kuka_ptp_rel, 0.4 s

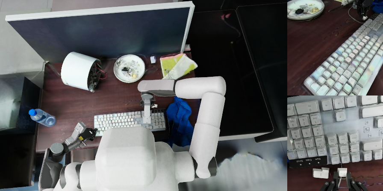R joints 94 22 -124 -95 -3 -10 57, 362 -67 39, 0 0 -100, 14 99 0, 15. L joints 54 34 -22 -118 -10 8 -48, 246 250 33, 49 -57 -65, -76 -65 0, 0. Camera 5 -33 1188, 35 -2 -94, -9 -100 -2

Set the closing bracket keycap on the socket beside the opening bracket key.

R: PTP_REL {A1 -1.09, A2 0.28, A3 2.48, A4 -2.24, A5 7.93, A6 16.02, A7 1.99}
R: GRIP(9.8)
